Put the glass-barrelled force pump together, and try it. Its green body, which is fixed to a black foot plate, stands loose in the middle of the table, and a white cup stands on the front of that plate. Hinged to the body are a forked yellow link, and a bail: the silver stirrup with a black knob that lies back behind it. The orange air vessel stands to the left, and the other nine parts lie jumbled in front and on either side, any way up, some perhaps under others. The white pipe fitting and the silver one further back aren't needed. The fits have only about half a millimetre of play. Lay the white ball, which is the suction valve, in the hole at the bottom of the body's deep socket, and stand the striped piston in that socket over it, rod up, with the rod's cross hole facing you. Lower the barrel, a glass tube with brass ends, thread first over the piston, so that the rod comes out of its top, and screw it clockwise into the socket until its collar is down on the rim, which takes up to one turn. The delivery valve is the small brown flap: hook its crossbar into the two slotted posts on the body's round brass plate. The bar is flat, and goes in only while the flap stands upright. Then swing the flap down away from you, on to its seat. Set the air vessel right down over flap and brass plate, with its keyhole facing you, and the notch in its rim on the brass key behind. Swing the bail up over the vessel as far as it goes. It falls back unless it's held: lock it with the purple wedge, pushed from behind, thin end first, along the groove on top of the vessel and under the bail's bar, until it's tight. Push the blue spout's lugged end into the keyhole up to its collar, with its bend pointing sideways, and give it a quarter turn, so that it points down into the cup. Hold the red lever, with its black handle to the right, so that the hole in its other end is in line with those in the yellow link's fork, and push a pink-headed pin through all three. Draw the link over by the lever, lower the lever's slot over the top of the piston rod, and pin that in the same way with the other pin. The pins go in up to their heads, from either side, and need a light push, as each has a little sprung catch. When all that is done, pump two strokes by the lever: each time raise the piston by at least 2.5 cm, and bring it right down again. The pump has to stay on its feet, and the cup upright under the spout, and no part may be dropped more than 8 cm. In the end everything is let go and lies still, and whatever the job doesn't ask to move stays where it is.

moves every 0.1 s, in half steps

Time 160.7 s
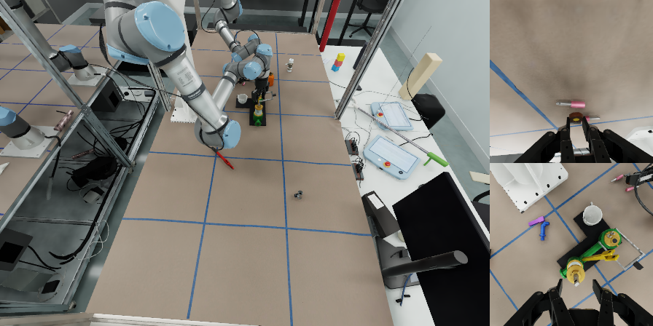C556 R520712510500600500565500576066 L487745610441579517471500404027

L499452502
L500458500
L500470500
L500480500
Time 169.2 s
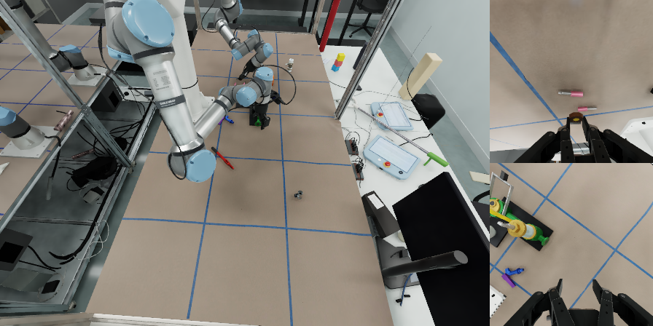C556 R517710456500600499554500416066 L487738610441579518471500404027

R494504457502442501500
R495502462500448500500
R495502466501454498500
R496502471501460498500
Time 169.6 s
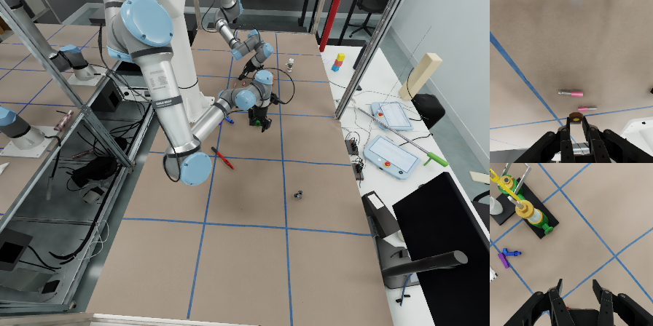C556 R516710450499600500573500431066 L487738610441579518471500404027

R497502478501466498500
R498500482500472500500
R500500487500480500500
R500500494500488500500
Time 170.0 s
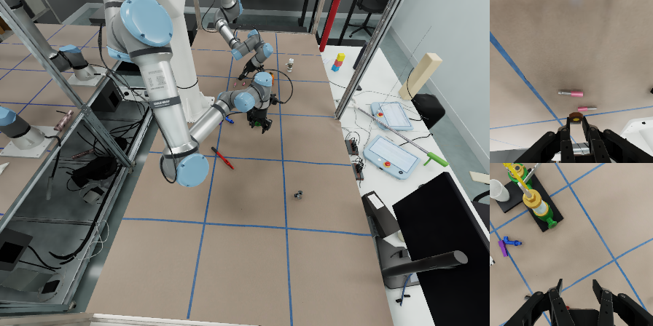C556 R516710448500600500582500442066 L487738610441579518471500404027

R501500496500494500500
hold
hold
hold
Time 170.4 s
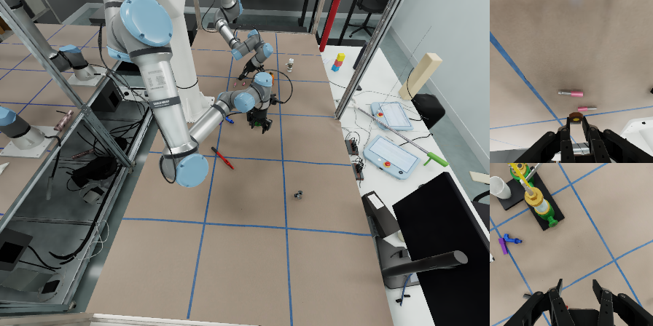C556 R516710447500600500583500445066 L487738610441579518471500404027

hold
L500502500503502499490
L503504499505504493490
L506508496510508484490
L514512490514512473490
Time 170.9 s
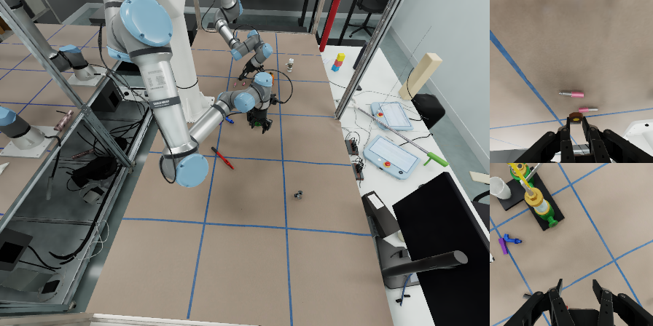C556 R516710447500600500583500444066 L487739610443580520470503405027

L524516481516516461490
L534516470518518449490
L547512453517518436490
L558504434512518426490
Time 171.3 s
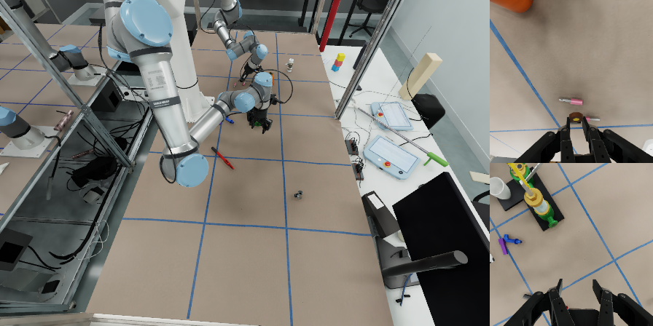C556 R516710447500600500583500444066 L490741608458586529465514407027

L570492410507514415490
L576478387496508409490
L582458366488502404490
L579440350477498403490
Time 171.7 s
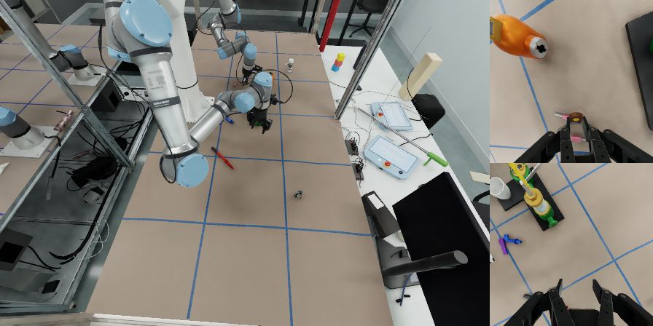C556 R516710447500600500583500444066 L498740598492594533467529410027

L574420340468492406490
L567404337460488409490
L557392342455486418490
L546388355454484426490
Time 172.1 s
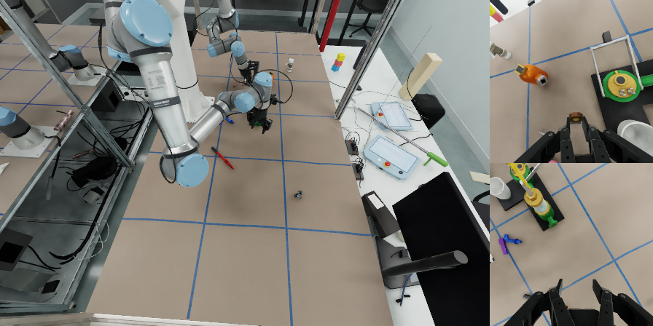C556 R516710447500600500583500444066 L508729577532593520483526405027

L534392374456484440490
L524404398460486452490
L516426427470488466490
L509450452480492478490
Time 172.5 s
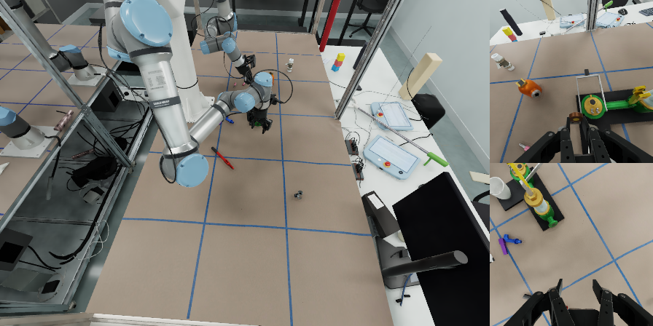C556 R516710447500600500583500444066 L512718564551586507493513401027

L504470472488496487490
L501484485494498494490
L501492492
L499494496
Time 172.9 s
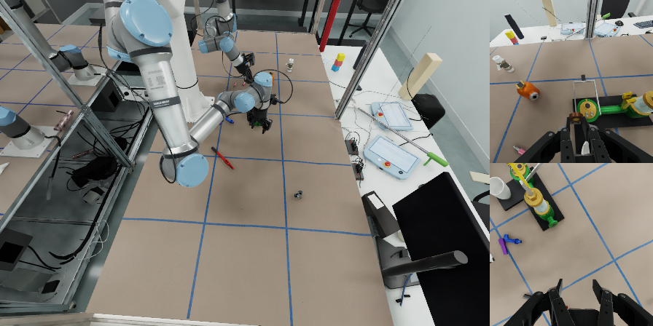C556 R516710447500600500583500444066 L512715561554584505495510401027

L501496498
hold
hold
L504504495499500496490
L513518481497500484490
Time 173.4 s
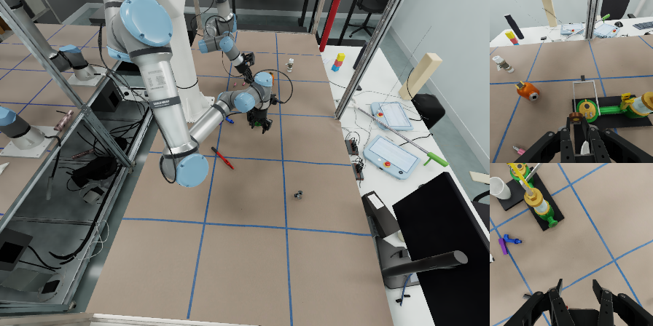C556 R516710447500600500583500444066 L512715561555583505495509401027

L523532466492498468490
L528546451489498454490
L525550443484498443490
L518546445482498443490
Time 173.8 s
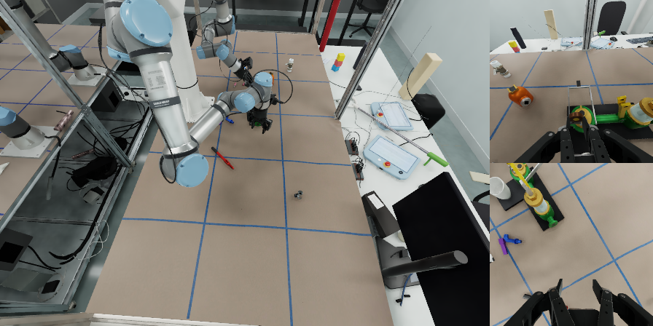C556 R516710447500600500583500444066 L515719557566575502496506400027

L508536454485498452490
L502524471488498468490
L500514483494498481490
L499508491497500490490
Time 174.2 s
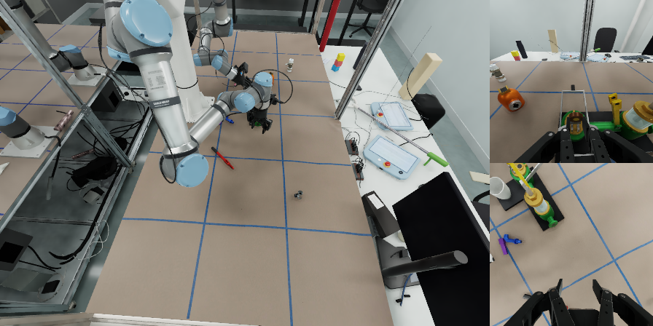C556 R516710447500600500583500444066 L516722551579561499498500400027

L499506497
L500504500
L499504502
L499504502
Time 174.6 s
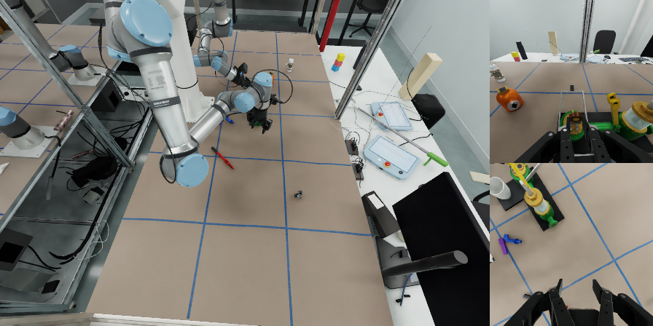C556 R516710447500600500583500444066 L516723551580560498498500400027

L499504502
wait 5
L499502502
L497506501499500502490
L497508501
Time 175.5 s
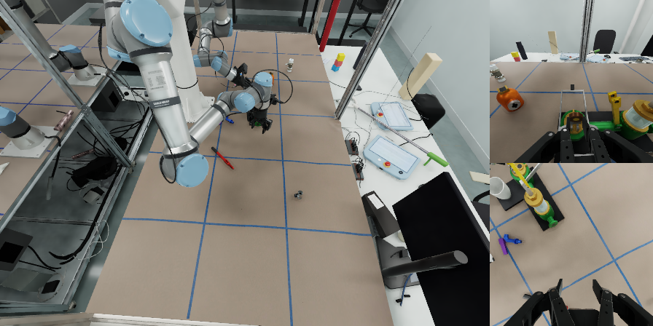C556 R516710447500600500583500444066 L516723551580560498498500400027

L497510501499500504490
L497510501
L497510501
L497508501
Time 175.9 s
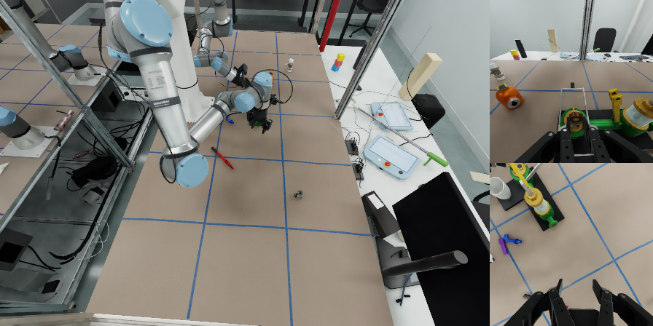C556 R516710447500600500583500444066 L515725551579561498497500400027

L499508502
L499508502
L499508502499500502490
L500508500
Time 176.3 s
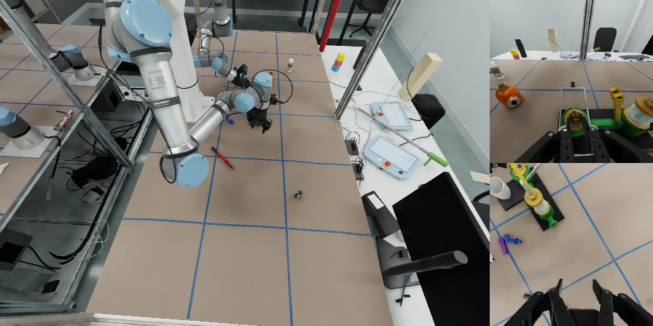C556 R516710447500600500583500444066 L515726551579562498498500400027

L500508500
L500508500
L500508500
L500508500
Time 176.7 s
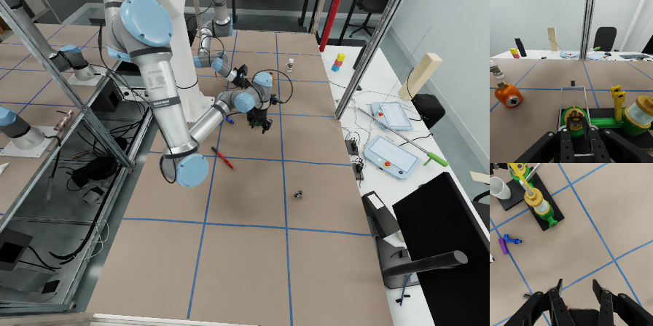C556 R516710447500600500583500444066 L515727551578562498498500400027

L500508500
L500506500
L500504500
hold
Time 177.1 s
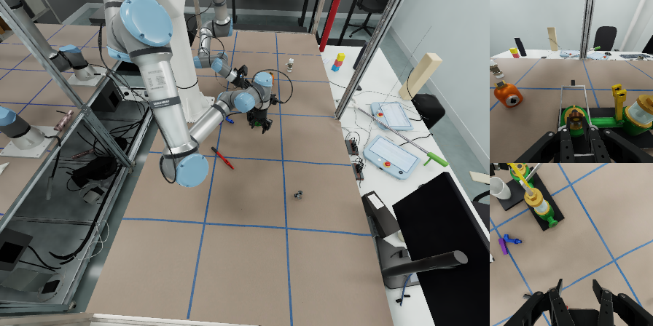C556 R516710447500600500583500444066 L515727551578562498497500400027

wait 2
L501500498501500504490
L501500498501500509490
L503500499500500511490
L503500499501500515490
L503500499499500515490
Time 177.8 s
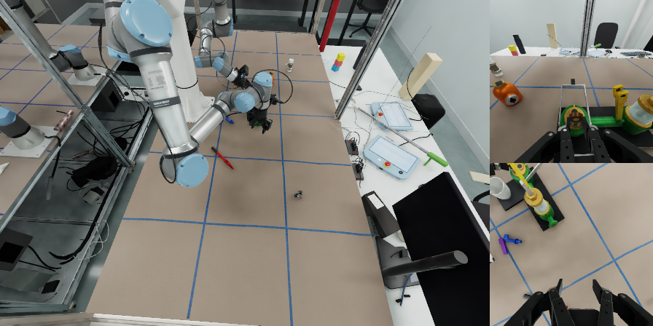C556 R516710447500600500583500444066 L515728551576565498498500400027

L502498501501498515490
L502500501500498517490
L502500501500498517490
L502500501500500517490
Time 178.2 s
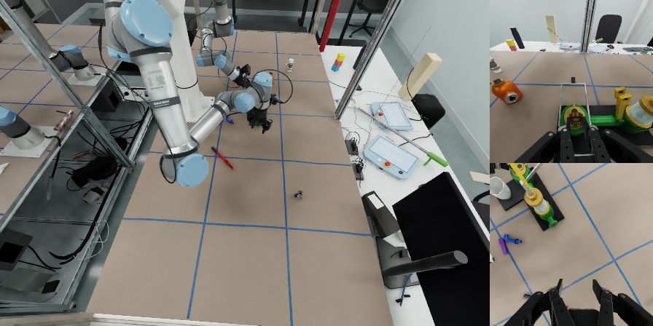C556 R516710447500600500583500444066 L516727551571570498498500400027

L502500501500500517490
L502500501500500517490
L502500501500500519490
L502500501501500520490
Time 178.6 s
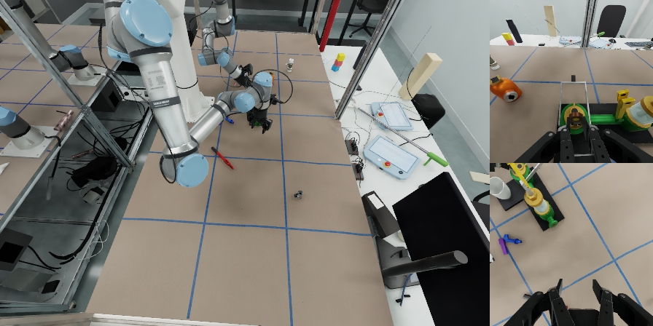C556 R516710447500600500583500444066 L516727551566575498498499400027

L502500501501500520490
L502500501501500522490
L502500501501500522490
L504500499502500524490
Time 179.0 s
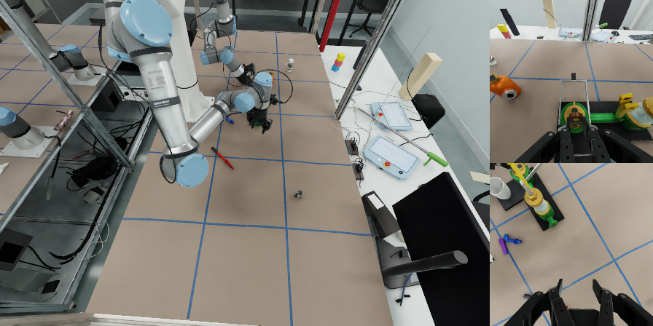C556 R516710447500600500583500444066 L516727551559581499498500400027

L504500499501500526490
L509504499501500522490
L515508501500500517490
L519516500500500511490
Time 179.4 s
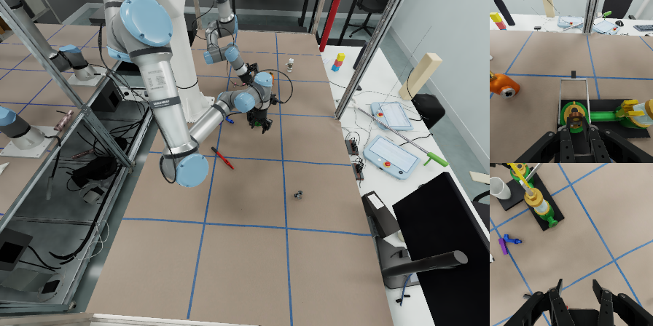C556 R516710447500600500583500444066 L517728551552585499498500400027

L521522501500500506490
L516520502501500504514
L510516501501500503510
L504512501501500503510
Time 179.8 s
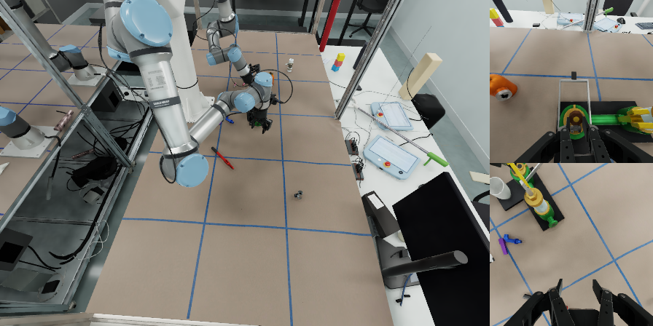C556 R516710447500600500583500444066 L520729551550587499498499400029

L501508503501500503510
L499504502502500501508
L502500501
hold
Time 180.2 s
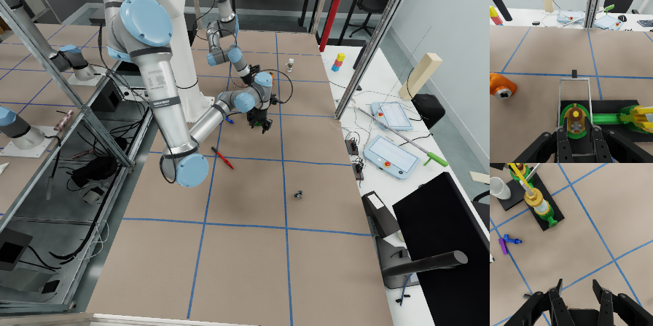C556 R516710447500600500583500444066 L520730551549587499498500400038

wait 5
L498488499
L498476499
L498468499
L496460499
